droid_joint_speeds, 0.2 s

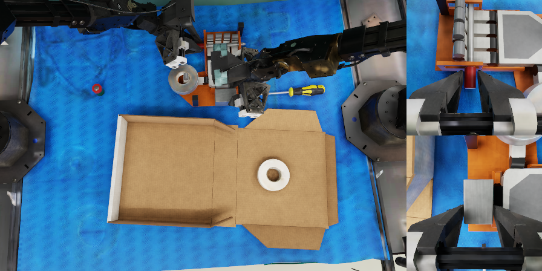R joints -16 6 39 18 23 -30, 80 -93 36, 0 41 -91, 100 -1 -1, 34. L joints 34 26 18 -75 25 98, 221 -15 29, -1 -71 -71, -100 0 1, 13. Camera -170 -7 771, 20 -1 -98, -6 -100 0

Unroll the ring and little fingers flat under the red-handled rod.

[0.06, -0.01, 0.01, -0.05, -0.03, 0.10, 0.99, 0.04, 0.03, -0.05, 0.09, 0.00, -0.12, 1.00]
